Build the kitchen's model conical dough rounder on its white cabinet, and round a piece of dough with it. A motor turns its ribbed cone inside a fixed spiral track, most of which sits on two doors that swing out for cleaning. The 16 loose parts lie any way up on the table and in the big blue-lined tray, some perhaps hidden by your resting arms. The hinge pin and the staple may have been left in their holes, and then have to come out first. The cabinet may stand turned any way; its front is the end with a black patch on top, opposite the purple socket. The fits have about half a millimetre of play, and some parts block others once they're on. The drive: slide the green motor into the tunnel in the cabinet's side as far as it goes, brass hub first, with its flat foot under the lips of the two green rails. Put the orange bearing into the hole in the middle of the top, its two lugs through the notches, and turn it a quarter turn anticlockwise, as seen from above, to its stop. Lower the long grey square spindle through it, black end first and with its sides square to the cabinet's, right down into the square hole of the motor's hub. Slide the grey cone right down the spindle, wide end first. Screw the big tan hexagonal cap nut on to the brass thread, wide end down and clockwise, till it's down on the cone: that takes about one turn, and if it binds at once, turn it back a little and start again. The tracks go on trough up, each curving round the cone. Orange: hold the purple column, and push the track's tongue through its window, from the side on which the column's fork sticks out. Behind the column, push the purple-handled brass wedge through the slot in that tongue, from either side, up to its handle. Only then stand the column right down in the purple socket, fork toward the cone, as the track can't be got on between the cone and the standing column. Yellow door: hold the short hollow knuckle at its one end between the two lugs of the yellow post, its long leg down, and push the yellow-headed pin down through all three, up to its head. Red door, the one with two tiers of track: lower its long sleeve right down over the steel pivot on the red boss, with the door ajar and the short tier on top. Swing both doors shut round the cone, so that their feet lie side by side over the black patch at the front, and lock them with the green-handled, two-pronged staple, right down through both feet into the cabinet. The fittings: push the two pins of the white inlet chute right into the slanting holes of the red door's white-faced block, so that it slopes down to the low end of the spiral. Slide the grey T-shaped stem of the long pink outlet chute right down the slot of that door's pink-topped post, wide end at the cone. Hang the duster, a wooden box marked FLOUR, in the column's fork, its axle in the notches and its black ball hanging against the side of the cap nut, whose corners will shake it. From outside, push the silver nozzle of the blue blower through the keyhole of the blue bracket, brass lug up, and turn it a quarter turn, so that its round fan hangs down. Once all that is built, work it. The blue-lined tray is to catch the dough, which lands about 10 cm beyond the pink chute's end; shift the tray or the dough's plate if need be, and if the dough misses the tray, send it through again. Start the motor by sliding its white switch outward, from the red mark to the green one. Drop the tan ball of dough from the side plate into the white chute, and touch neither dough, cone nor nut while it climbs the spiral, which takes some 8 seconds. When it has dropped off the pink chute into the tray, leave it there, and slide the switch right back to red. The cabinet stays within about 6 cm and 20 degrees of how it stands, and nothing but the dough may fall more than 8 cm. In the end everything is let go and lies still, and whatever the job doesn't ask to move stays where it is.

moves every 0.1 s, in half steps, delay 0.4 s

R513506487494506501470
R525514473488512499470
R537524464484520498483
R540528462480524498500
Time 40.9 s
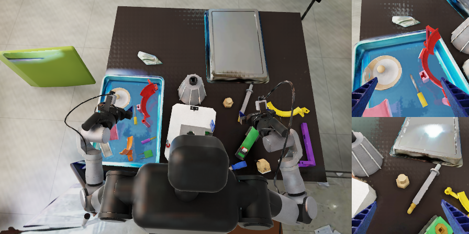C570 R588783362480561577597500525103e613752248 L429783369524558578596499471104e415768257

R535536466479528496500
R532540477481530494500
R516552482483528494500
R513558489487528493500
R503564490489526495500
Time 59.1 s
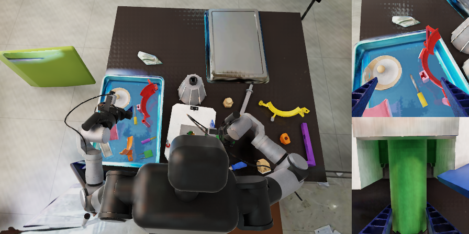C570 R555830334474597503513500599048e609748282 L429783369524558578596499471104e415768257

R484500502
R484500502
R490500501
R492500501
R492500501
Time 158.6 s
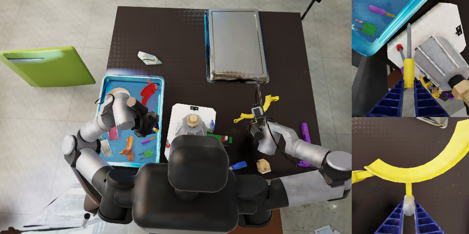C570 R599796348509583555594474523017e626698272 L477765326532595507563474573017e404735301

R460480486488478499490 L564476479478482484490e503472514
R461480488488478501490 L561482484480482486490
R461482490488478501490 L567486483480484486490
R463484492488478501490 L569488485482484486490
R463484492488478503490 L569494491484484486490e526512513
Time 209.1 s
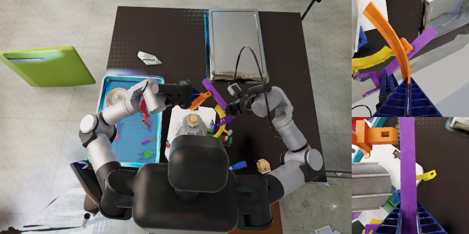C570 R556775357459586530583521552022e615732288 L523752366562570536501453588004e422728316

L507504505
L507502505
L509502507
L509502509
L509504507
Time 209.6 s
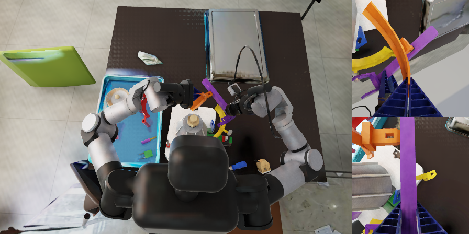C570 R556775357459586530583521552022e615732288 L525753367562570536501454589004e423728317

L509504507
L511504507
L511504507
L509504507
L509504507
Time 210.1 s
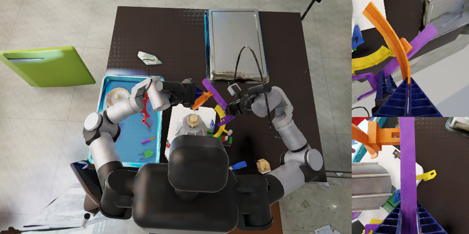C570 R556775357459586530583521552022e615732288 L527754369562570536501454589004e425728318

L509504507
L511504507
L509504507
L507502507
L509504507
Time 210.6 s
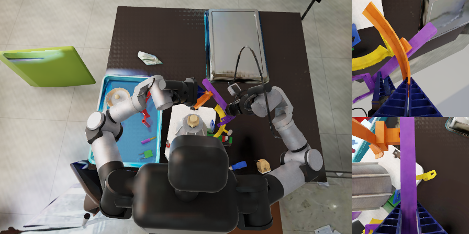C570 R556775357459586530583521552022e615732288 L529754370562570536501454589004e428729319

L511504507
L509504507
L509504507
L509504507
L507502505
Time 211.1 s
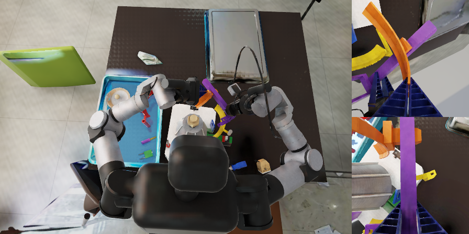C570 R556775357459586530583521552022e615732288 L531755372562570536501454589004e430729320

L505502506
L507502505
L507502505
L507502505
L504502504
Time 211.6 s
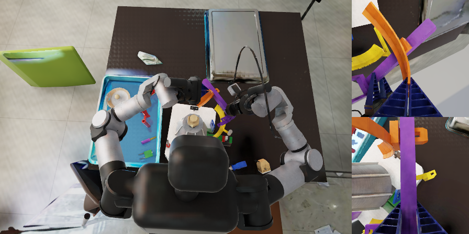C570 R556775357459586530583521552022e615732288 L533755373562570536501454589004e432729320

R496498498
R496498498
R496498498
R496498498
R494498501
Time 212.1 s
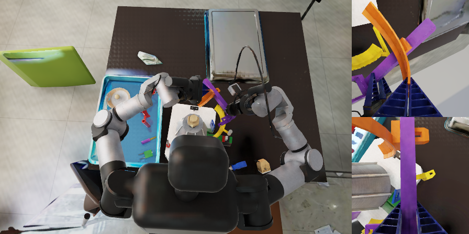C570 R556775358460587530583521551022e615732288 L535756374562570536501454589004e433729321

R494498501
R494498499
R494500499
R494500499
R494500499 L500502502500500500520
R494500499 L500502502500500500520
L498502500500500500513
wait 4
L491492495
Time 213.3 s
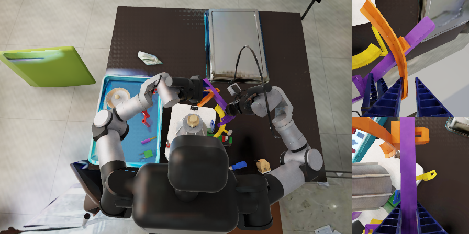C570 R556775358459586529583521552022e615732288 L535756374562570536501453588022e433728321

L483482490
L474472483
L470466479
L464472478504506504520
L457484474507512505520
L453508473511522509511
L451524473517528512500
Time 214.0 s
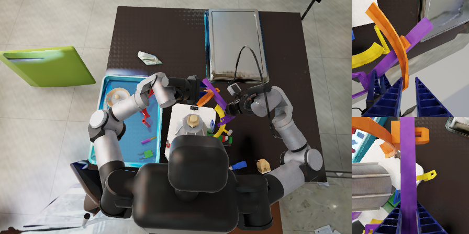C570 R556775358459586530583521552022e615732288 L531751372562570536501453588022e429727320

L451530471517528510500
L451532471517530510500e457520468
L451536471517530512500e461520468
L451536471515528512500
L451536473515528511500
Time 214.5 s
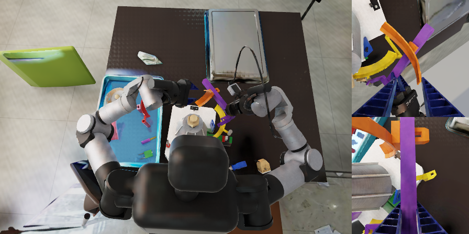C570 R556775358459586530583521552022e615732288 L520751366562571534518445582042e419726316

L451538473515530511500
L453540473515530511500
L453540475515528511500
L453542473515528511500
L455542472515528511500
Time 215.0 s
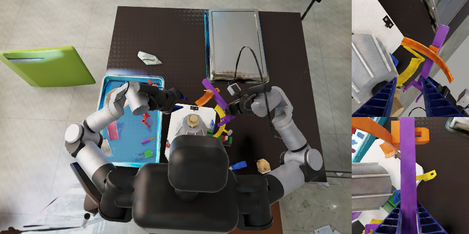C570 R556775358459586530583521552022e615732288 L506761358563573527549436559042e407729307

L455542474515528511500
L455542474517528510500
L455544474517528510500e480512466
L457546474515530511500e485514467
L457546474515530511500
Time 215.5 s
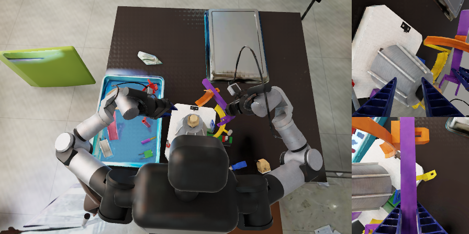C570 R556775358459586530583521552022e615732288 L493772351562575521569434531042e399730298

L455544476515528511500
L457544476517528510500
L460544478517528510500
L460544478517528510500
L460542478517528510500
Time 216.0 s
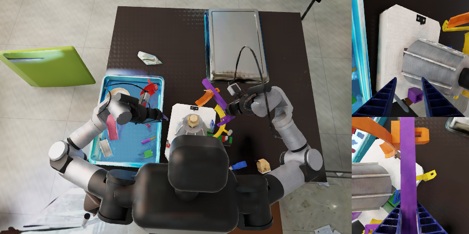C570 R556775358459586530583521552022e615732288 L483782346560578517579439501042e394732290

L462542478517528512500
L464542480519528512500
L466542479519530510500
L464542478517528510500
L464542480517526510500
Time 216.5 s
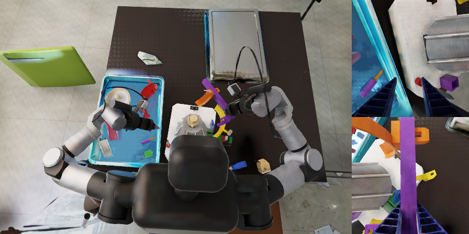C570 R556775358459586530583521552022e615732288 L471795340556582515580451465042e390731282

L466542479519528512500
L468540479519528512500
L470538479517528510500e495506472
L472536481517526510500e497508474
L476530486515520509500
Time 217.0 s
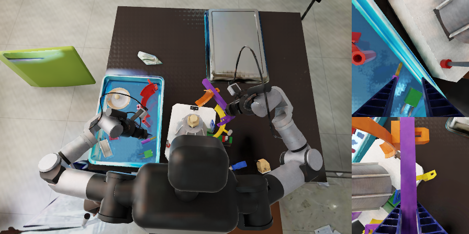C570 R556775358459586530583521552022e615732288 L461806335551584516570469436042e387730275

L487520489509514505500
L491516491507510505500
L487516495509510505500
L489514491506512503500
L489514493506508503500
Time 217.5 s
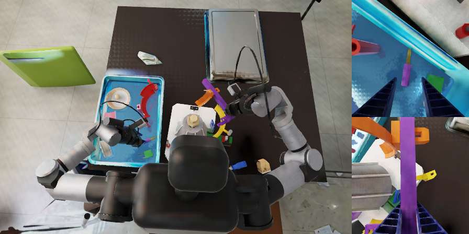C570 R556775358459586530583521552022e615732288 L454814331548586518555487417042e386730269

L491512495504506504500
L495506494
L496506498502504502500
L494508497504506504500
L491510495504506504500
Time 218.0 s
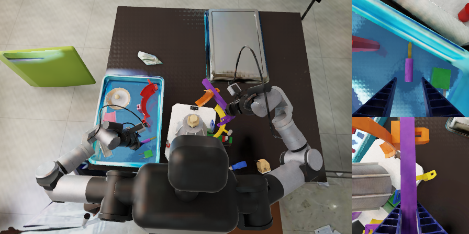C570 R556775358459586530583521552022e615732288 L452818330546586520548495412042e385730268

L495508494504506502500
L498504496
hold
hold
hold
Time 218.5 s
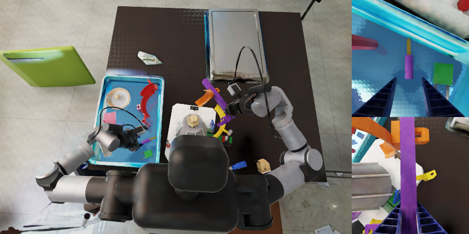C570 R556775358459586530583521552022e615732288 L450820329545587521542500409042e385730267

L498492498495498509500
L494484499492498517500
L500478504490500523500
L504482504489500527500
L515486509489502527500
L515492509487500528500
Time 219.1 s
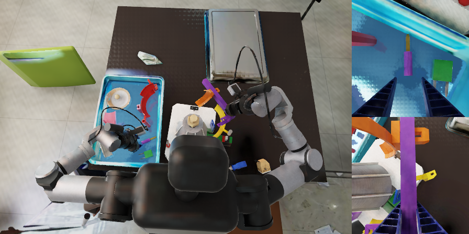C570 R556775358459586530583521552022e615732288 L449819328541589519543500410042e386730269

L513498509489500527500
L509504509489500525500
L507504507492498517500
L503506506495498513500
L500510502495500513500
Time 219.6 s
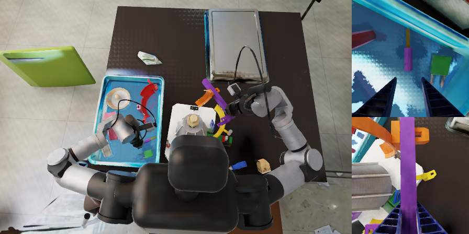C570 R556775358459586530583521552022e615732288 L450817329516598508544500410042e392736282

L502510504495500511500
L500506504497498506500
hold
hold
hold
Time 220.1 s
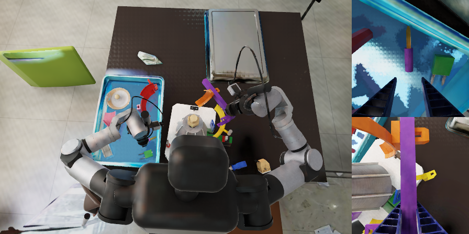C570 R556775358459586530583521552022e615732288 L452818329502600501543500410042e400741292

hold
L500508500
L500518500498500502500
L500526498
L500528500500498502500
L500530498
L500526496e504502504
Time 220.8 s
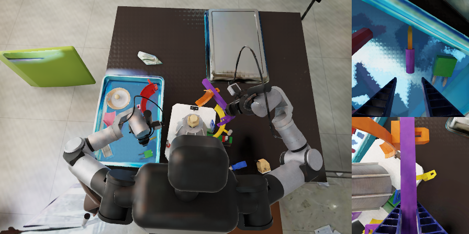C570 R556775358459586530583521552022e615732288 L451820330499600500544501410042e402742294

L500522498e502498504
L498516500
L500514500
L500508500
L500508498
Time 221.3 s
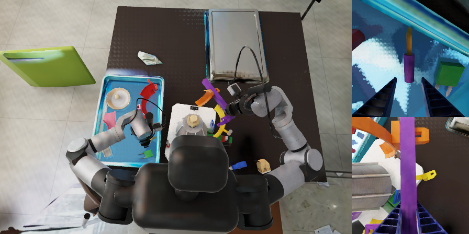C570 R556775358459586530583521552022e615732288 L451826330498600500545501411042e404744294

L500510498
L502512498
L502512498
L500508498498502500460
L500504498498502500460
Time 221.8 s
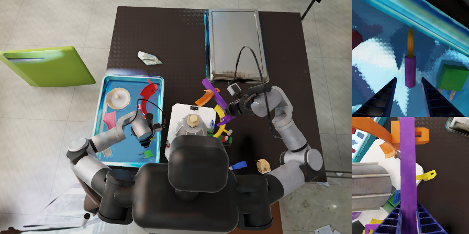C570 R556775358459586530583521552022e615732288 L451829330498600500545501411042e404745294

L502500500500500500473
L502500498500500500484
L502500498500500500484
L502500500500500500484
hold
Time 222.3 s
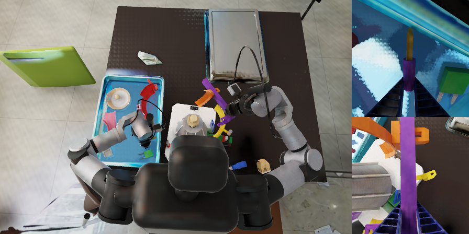C570 R556775358459586530583521552022e615732288 L451831330498600500545501411017e405746294

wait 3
R490490503492508505490 L500488498
R481482508485516508490 L500476498
R469472515479520508490 L500462502
R463466516475524511490 L502454502
R458460518475526511490 L505448493
R458462518475524511490e471458547 L508444481504502502490
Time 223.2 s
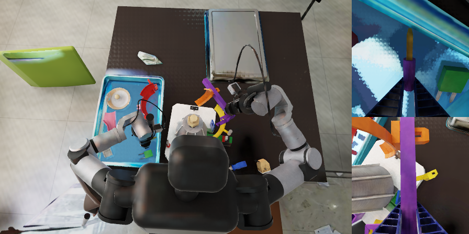C570 R555774358459587528584524549022e614732289 L451831329497600500545501411017e405746294

R453462517475524511490e470452545 L509442489513506505490
R458464518475526507490 L510440499519510506490
R449464515475524509490 L512444519525512506490e490460517
R449464515475526509490 L515450533530512503490e492458519
R449468513473526509490e463460532 L516454541530512501490
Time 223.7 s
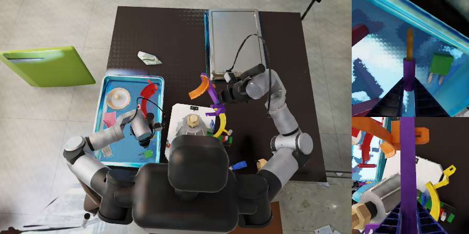C570 R543765362455587517589542519022e605726303 L452817327496600502545504411017e402740295

R445468512475526509490e465458528 L520458538528514499490
R449470511477528506490 L518458540530512501490
R442470506475526509490 L516458541530510501490
R444470506475526511490 L516458541530512501490e499476510
R444470504475526511490 L514458541530512501490e497474510
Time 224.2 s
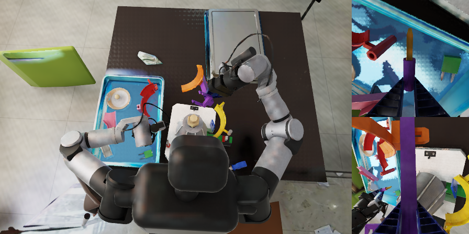C570 R530755366450586507585550486022e594717313 L455804335493596527536528411017e401733298

R442470502477526510490 L514460541532512501490
R442470500477526510490e477478508 L512460539532510501490
R443470498477526510490e483480506 L507464533530510503490
R450472501477528510490 L503466534530510503490
R445472498477526512490 L501468530530510503490
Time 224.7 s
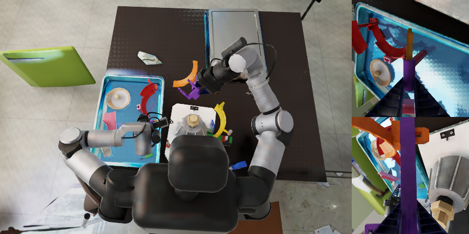C570 R514748367444583501573550453022e584713318 L459793347496584555527554420017e400729300

R445472496477526512490 L499468528530508503490
R447470495477526514490 L497472526529508505490
R449472495477524514490 L495472527531508505490
R453478497477524514490 L490474523531506505490
R453478497478524516490 L488476519529504505490
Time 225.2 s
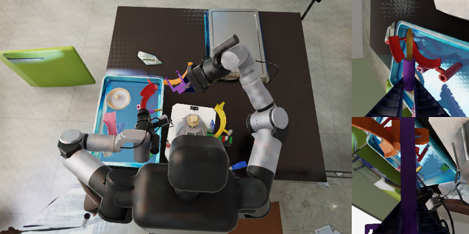C570 R499740367435576499552543426022e579710320 L460782358500562578519577439017e399730298

R460480500480524516490 L488476519531502507490
R464482500481522514490 L486476518531502507490
R472488501483518512490 L487478513529502505490
R478492500487514509490 L487474511531500507490
R482494504489514509490 L493474509531498507490
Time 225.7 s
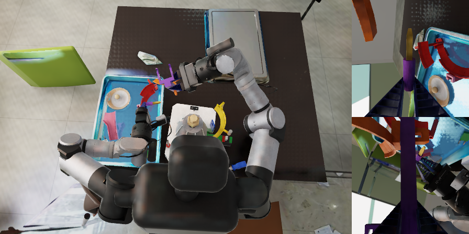C570 R487734366426567500529532410022e577713320 L459773364503539592513591461017e397731294

R484494504489512509490 L494478505527496505490
R490498503491508507490 L496486502516498502490e505526485
R492498503495506507490 L498488502510498501490e505522485
R494498503494506505490 L500486502510496501490
R496498500494504505490 L502486500510498501490
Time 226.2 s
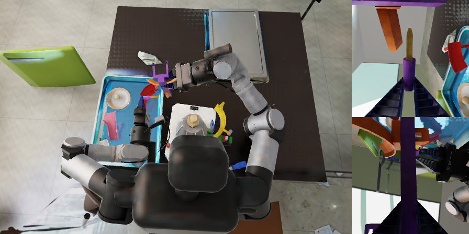C570 R480730367419559504509519402022e578716320 L456764369502506600508600494017e398737291

R496498500496504504490 L502490500508498501490
R496498500496504502490 L502492500506498501490
R496498502496502502490 L502492500506498501490
R496498504496504504490 L500490500508498501490e505520485
R496498502 L502492502506498501490e504520483
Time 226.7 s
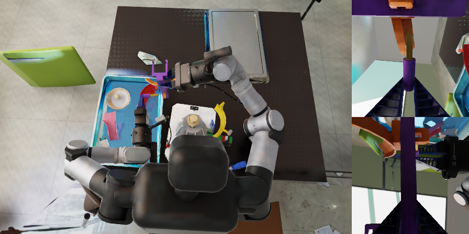C570 R478730368417555506502514401022e579718319 L457759369500495600507600505017e399742290

hold
hold
hold
hold
hold
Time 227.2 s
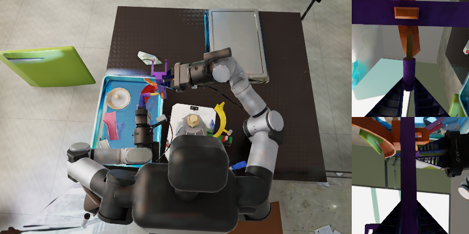C570 R477730368416554507500512401022e579719319 L457757369499489599506599511017e401745289

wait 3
L502498500500504502490
L506496499500506504490
L508496499500508502490
L512494501500508502490
L508496499
L510496499
L510498499
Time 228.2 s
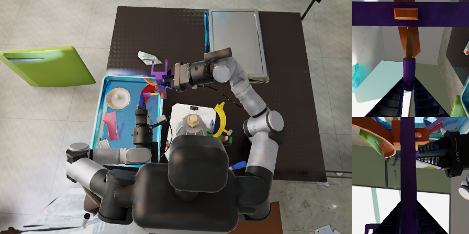C570 R477730369416553507499512401022e579719319 L458757369502489599504599511017e400744288

L510498499
L510498501
L510498501
L508500501
L508500501e503510494
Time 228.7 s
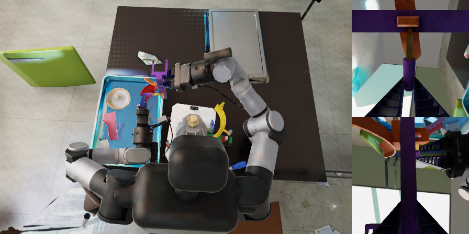C570 R477730369416554507499512401022e579719319 L460756369504489599504599511017e400743288

L510500501e503512494
L510500499
L510500499
L510500501
L510500501
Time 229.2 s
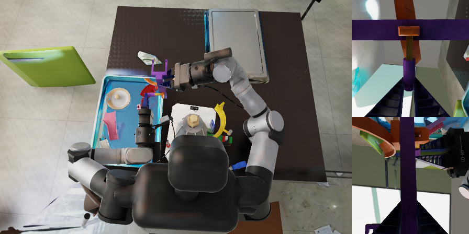C570 R477730369416553507499512401022e579719319 L463756369505489599504599511017e401746289

L510498501
L510498501
L512500501
L512500501
L510500501
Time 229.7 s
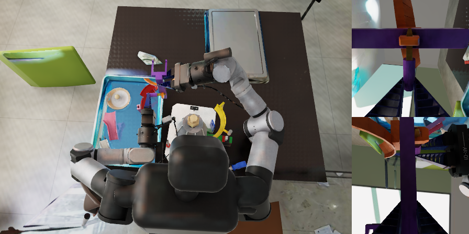C570 R477730369416553507499512401022e579719319 L466756369505489599504599511017e404748289

L508500501
L508500501
L510498499e503508494
L508498499e501506492
L504500500
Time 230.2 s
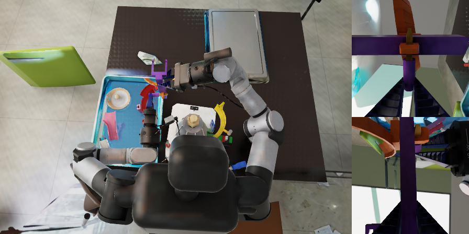C570 R477730369416553507499512401022e579719319 L468756369504489599504599511017e406750290

hold
hold
hold
hold
L506498499
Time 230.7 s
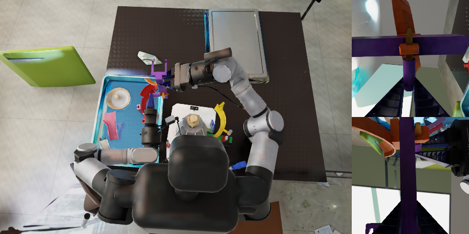C570 R477730369416554507499512401022e579719319 L469756369504489599504599511017e407751290

L508498499
L510498501
L510498501
L506498499
hold
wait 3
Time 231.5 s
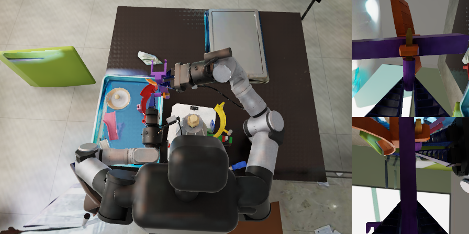C570 R477730369416554507499512401022e579719319 L470756369504489599504599511017e408752290

L502498500500502500520
L502498500500502500520
L500500500500500500515
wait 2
L496502500
L496502500
L497504488
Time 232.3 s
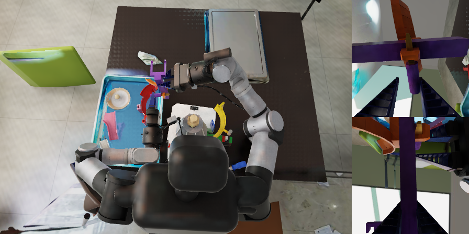C570 R476730368416553507500512401022e579719319 L471756369505489599504599511035e407752290

L497504474
L497508456
L496508446
L499526452494502497512
L500542460491504495512e491520455
L500558478485506489506e490514457
L497570494476506482500
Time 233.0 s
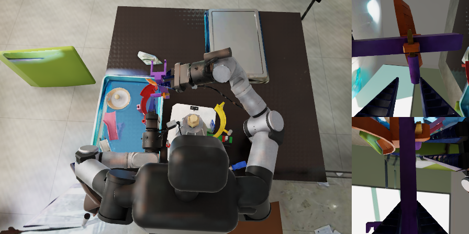C570 R477730368416553507499512401022e579719319 L470756363505488599504599512035e407753287

L494558505473504477500
L493548509473502473500
L491534511477500470500
L489526511477498470500
L489520511477496470500
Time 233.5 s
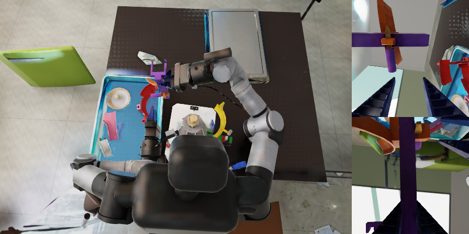C570 R477730369416553507499512401022e579719319 L471769356509501600515599497047e404755280

L489514513479494470500
L489512511479492468500
L487510511479490468500
L487508511479490470500
L487506511481488470500
